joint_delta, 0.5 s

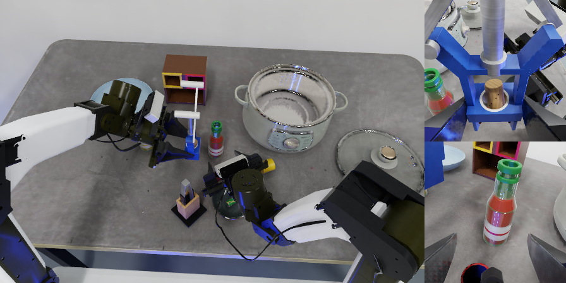R joints 45 99 28 53 22 2, 334 -47 78, 86 39 -34, 44 -89 10, 69. L joints -19 100 66 -21 59 52, 322 32 148, -3 -91 -42, -100 3 2, 46. Camera -78 -30 726, 58 2 -81, 5 -100 1

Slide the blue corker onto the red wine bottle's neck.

R501526527488540584501 L496514520510487485454
